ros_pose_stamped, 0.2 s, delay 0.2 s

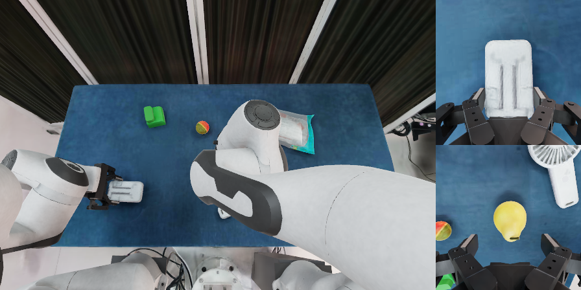R 330 19 135, 0 25 -97, -100 -3 -1, 85. L 254 345 44, 3 -34 -94, -100 0 -3, 63. Camera 112 7 857, 36 2 -93, 4 -100 -1
right_pose: {position: {x: 0.3299, y: 0.0190, z: 0.1349}, orientation: {x: -0.713, y: 0.690, z: 0.087, w: 0.089}}
right_gripper: {position: 0.0847}
left_pose: {position: {x: 0.2541, y: 0.3450, z: 0.0436}, orientation: {x: 0.693, y: -0.699, z: 0.133, w: 0.112}}
left_gripper: {position: 0.0633}

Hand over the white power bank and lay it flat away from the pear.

right_pose: {position: {x: 0.3277, y: 0.0345, z: 0.1207}, orientation: {x: -0.701, y: 0.703, z: 0.088, w: 0.087}}
right_gripper: {position: 0.0849}
left_pose: {position: {x: 0.2519, y: 0.3513, z: 0.0217}, orientation: {x: 0.695, y: -0.698, z: 0.123, w: 0.125}}
left_gripper: {position: 0.0233}
